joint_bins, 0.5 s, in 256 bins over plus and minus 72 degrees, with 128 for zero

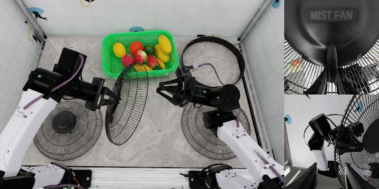R joints 18 72 42 49 -64 108, 263 -66 337, 14 98 13, 1 13 -99, 35. L joints -21 84 89 -71 46 -96, 243 81 281, 1 -77 -64, 90 -27 34, 12. Camera -1 -5 857, 42 0 -91, 1 -100 0

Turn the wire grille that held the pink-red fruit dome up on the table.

115 111 121 67 159 98 99 70 139 132 128 59 100 0
